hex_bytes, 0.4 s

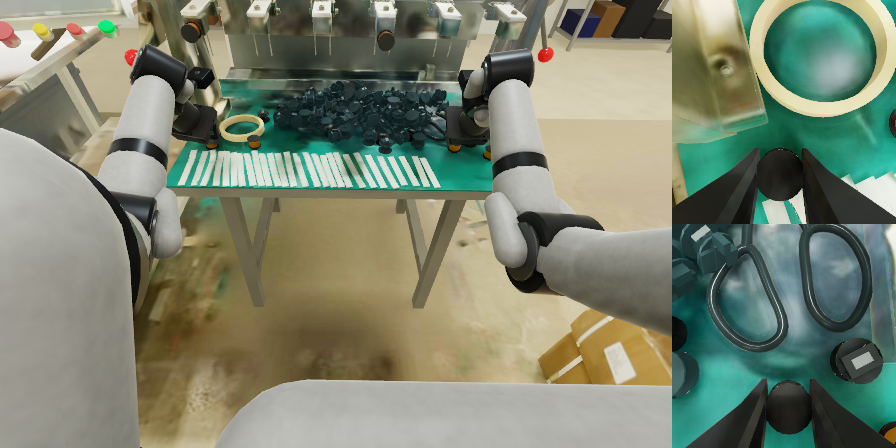R 271 395 643, 0 81 59, 100 1 0, 26. L -269 397 641, 16 82 56, 96 0 -28, 26. Base. Camera 420, 1 72 69, 100 -1 0

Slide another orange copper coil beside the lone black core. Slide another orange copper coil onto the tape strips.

80F8017FF80D8057FE5207F480280F7FF7FB7FC51D800800800
